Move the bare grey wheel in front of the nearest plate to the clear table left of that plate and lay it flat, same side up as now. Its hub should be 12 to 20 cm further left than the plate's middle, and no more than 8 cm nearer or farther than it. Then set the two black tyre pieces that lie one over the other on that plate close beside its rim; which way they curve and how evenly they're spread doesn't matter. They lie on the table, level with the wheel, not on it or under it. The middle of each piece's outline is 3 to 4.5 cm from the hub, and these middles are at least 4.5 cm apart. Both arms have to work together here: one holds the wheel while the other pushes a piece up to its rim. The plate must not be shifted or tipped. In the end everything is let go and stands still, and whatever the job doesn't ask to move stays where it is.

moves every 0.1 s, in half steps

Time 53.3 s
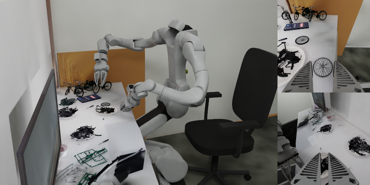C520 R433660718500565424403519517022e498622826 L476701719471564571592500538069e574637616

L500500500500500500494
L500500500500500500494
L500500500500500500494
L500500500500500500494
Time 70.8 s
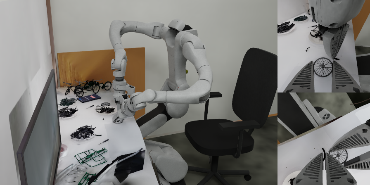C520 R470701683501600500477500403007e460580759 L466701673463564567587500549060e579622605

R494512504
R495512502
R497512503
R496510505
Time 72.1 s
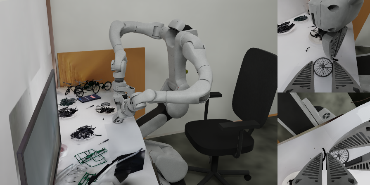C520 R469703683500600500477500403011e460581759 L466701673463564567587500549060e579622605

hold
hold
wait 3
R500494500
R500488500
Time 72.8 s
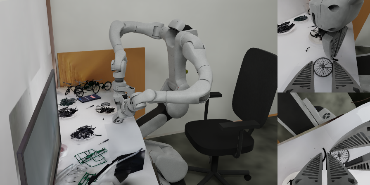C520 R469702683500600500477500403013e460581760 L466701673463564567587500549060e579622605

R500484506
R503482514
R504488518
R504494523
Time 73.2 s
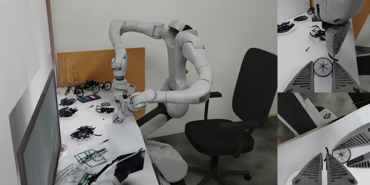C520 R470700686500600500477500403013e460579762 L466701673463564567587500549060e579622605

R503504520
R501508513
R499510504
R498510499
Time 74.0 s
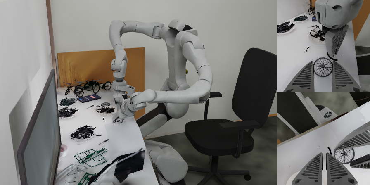C520 R469703687500600501476501403012e460580762 L466701673463564567587500549060e579622605

R503498480
R502498477
R503498480
R504498482
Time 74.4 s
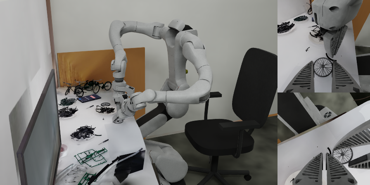C520 R468703686500600501476501403011e460581761 L466701673463564567587500549060e579622605

R505494491
R507492498
R509490505
R502480505
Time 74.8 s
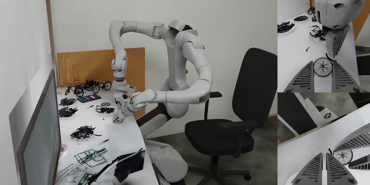C520 R470702686500600500477500403012e460580762 L466701673463564567587500549060e579622605

R500472504
R499466502
R501462498
R501462498
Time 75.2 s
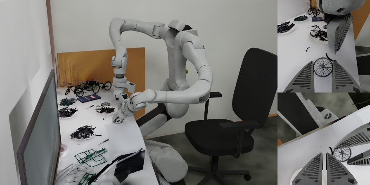C520 R470697687500600500477500403012e459576763 L466701673463564567587500549060e579622605

R499476497
R499488497
R501494498
R501494496
R501494496
R501494496
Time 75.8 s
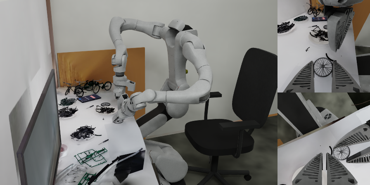C520 R470695687500600500477500403012e459575764 L466701673463564567587500549060e579622605

R501496498
R501498498
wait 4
R489498507499498502510
R480498514501496503510
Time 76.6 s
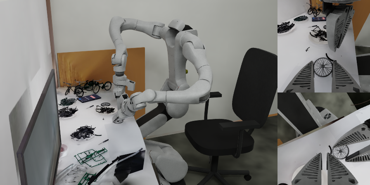C520 R469694687500600500477500403016e459575764 L466701673463564567587500549060e579622605

R473502520500494504506
R473504520500492504500
R476502519501492503500
R476502519501494503500
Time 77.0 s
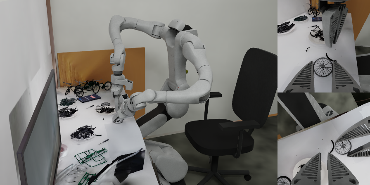C520 R465694690497600500481500402021e459573767 L466701673463564567587500549060e579622605

R479502516
R482502515501496503500
R481504516501494503500
R480504518501494503500
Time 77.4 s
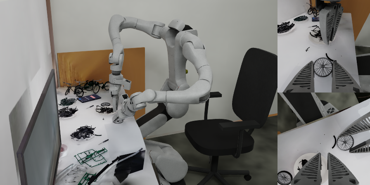C520 R460694693495600501484500401021e459572769 L466701673463564567587500549060e579622605

R481502516
R484502513501496503500
R484502513
R487504512501496503500
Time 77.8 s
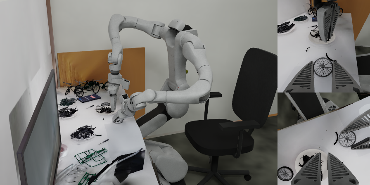C520 R457694695493600501486500401021e459571771 L466701673463564567587500549060e579622605

R489504513
R489504511500496500500
R493504508
R493502508
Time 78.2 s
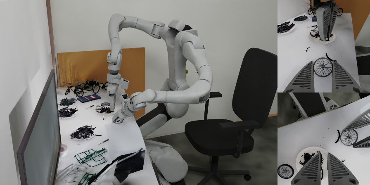C520 R455694696493600501487500401021e459571772 L466701673463564567587500549060e579622605

R491502507
R491504507499498502500
R491504507
R495504509
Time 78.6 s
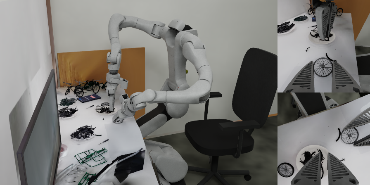C520 R454694697492600500488499401021e459570773 L466701673463564567587500549060e579622605

R495504509
R495504507
R495504507502496501500
R495504507
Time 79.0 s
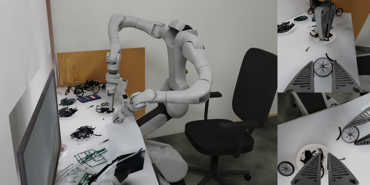C520 R453694698491600500488499401021e459570774 L466701673463564567587500549060e579622605

R495504507
R495504509
R495504509
R495502509
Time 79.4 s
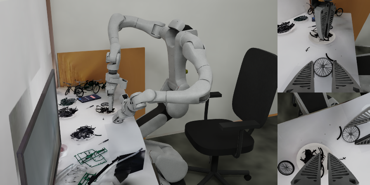C520 R452694698491600501489500401021e459570774 L466701673463564567587500549060e579622605

R495502509
R494504511
R492504510
R495504507
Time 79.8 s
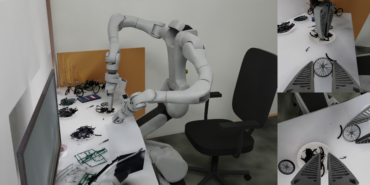C520 R452694699491600501489500401021e459570774 L466701673463564567587500549060e579622605

R498504506
R498504506
R498504506
R500504506
R500502504
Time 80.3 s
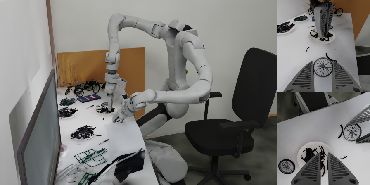C520 R451694699491600501489500401021e459570774 L466701673463564567587500549060e579622605

hold
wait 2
R501504503
R501508503
R502510501
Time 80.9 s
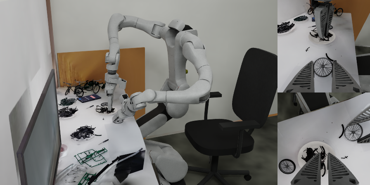C520 R451695700491600501489500401021e459570775 L466701673463564567587500549060e579622605

R502510501
R502510501
R502510501
R500510500
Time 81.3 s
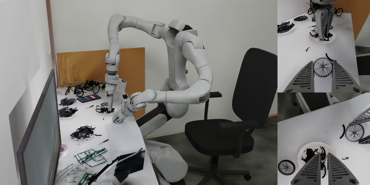C520 R451696700491600501489500401021e459571775 L466701673463564567587500549060e579622605

R501508498
R501508498
R501508498
R500508500
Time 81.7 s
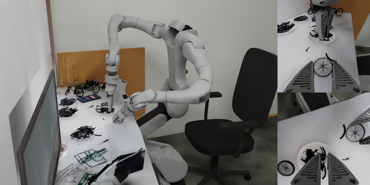C520 R451697700491600501490500401021e459571775 L466701673463564567587500549060e579622605

R501510498
R499510497
R498508499
R500506500
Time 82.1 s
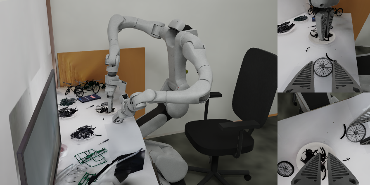C520 R451698700491600501490500401021e459572774 L466701673463564567587500549060e579622605

R501508498
R501508498
R498508499
R498506499
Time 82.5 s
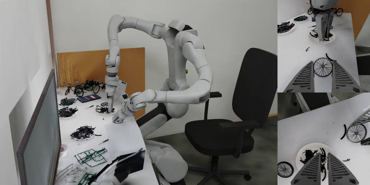C520 R451699700491600501490500401021e459572774 L466701673463564567587500549060e579622605

R498504499
R501504498
R501504498
hold
hold
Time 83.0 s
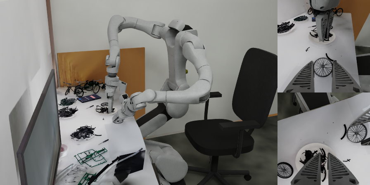C520 R451699700491600501489500401021e459573774 L466701673463564567587500549060e579622605

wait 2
R500500500500498500495
R500500500500498500495
R500500500500498500494
R500500500500498500495
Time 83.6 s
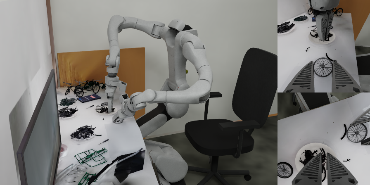C520 R451699700491600501490500401013e459573774 L466701673463564567587500549060e579622605

R500500500500500500495
R500500500500500500495
R500498500500500500495
R500498500500500500495
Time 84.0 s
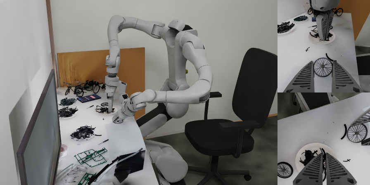C520 R451699700491600501490500401008e459573774 L466701673463564567587500549060e579622605

R500500500500500500495
R500500500500500500495
R500492500500500500507
R500484500
R502474501
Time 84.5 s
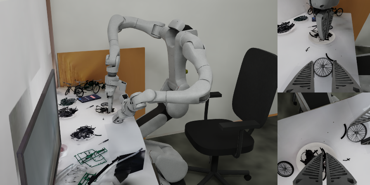C520 R451698700491600501490500401008e459572774 L466701673463564567587500549060e579622605

R503468499
R501474496
R500486496
R501494496
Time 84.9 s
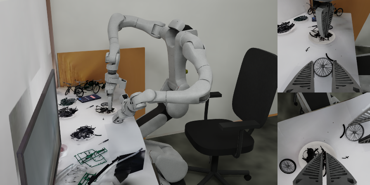C520 R451695700491600501490500401008e459570775 L466701673463564567587500549060e579622605

R501496496
R501496496
R501496496
R501498498
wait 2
R502500488500484500500
R504500478500468500500
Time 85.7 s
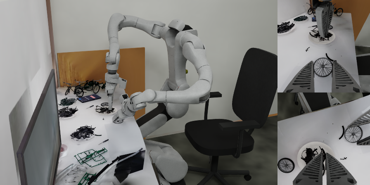C520 R452694699491600500497500400008e459570774 L466701673463564567587500549060e579622605

R503502474500460500500
R503504475500460500500
R502504477500460500500
R504506478500460500500
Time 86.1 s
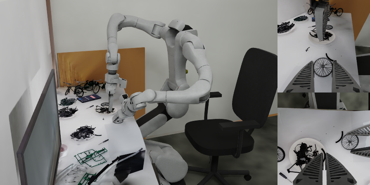C520 R452694693491600497525499403008e459569771 L466701673463564567587500549060e579622605

R504508478500460500500
R506508479503460499500
R508510479503460499500
R508508473500460500500
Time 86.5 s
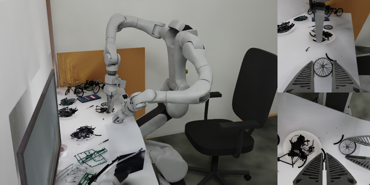C520 R452694688492600495551500414008e460570766 L466701673463564567587500549060e579622605

R510506474500460500500
R510506474501460498500
R510508474501460498500e502520473
R509508476501460498500e502522473
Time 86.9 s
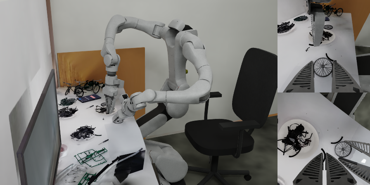C520 R452694682493600493573500432007e460571761 L466701673463564567587500549060e579622605

R511508489501476498500
R509508488501478498500
R507508481500472500500
R510508485501476498500
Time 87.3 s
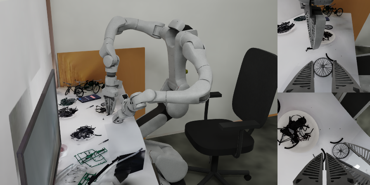C520 R453695679495600492584500446007e461573757 L466701673463564567587500549060e579622605

R509510486501478498500
R507510488501476498500
R509510486501476498500
R507510492501484498500
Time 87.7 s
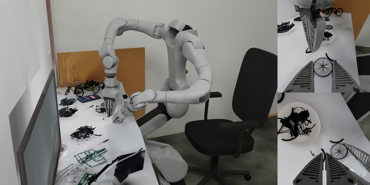C520 R453696677496600492591500458007e461575754 L466701673463564567587500549060e579622605

R508512495500488500500
R507514494500486500500
R509514493501486498500
R508514496501488498500
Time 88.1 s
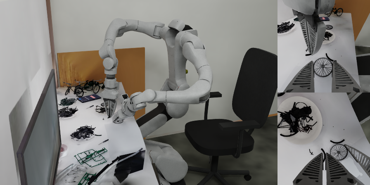C520 R454697676497600491594500467007e462576752 L466701673463564567587500549060e579622605

R508512496501490498500
R507512498
R505512498
R504512500
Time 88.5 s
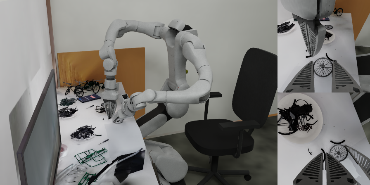C520 R454699675497600491595500470007e462578751 L466701673463564567587500549060e579622605

R504510500
R504510501
R502510501
R503510499
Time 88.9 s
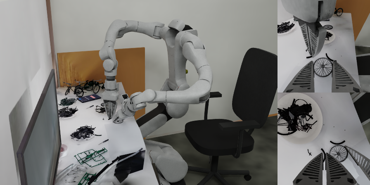C520 R455699675498600492596500470007e462578751 L466701673463564567587500549060e579622605

R503510499
R502512501
R500512500
R501512498
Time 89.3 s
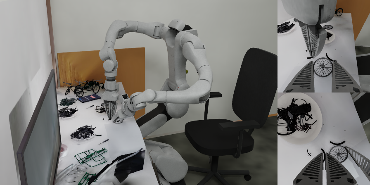C520 R455700675498600492596500470007e462579750 L466701673463564567587500549060e579622605

R500510500
R500512500
R500512500
R502512501
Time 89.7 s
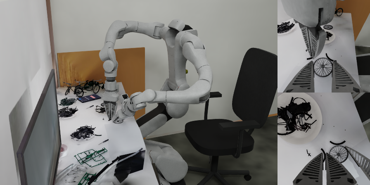C520 R455701675498600491596499470007e462579750 L466701673463564567587500549060e579622605

R502510501
R499510502
R499510502
R499508502
R500504500
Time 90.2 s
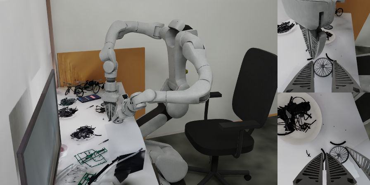C520 R455702675498600491596500470007e462580750 L466701673463564567587500549060e579622605

hold
hold
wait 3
R500500500500500500514
R500500500500500500506
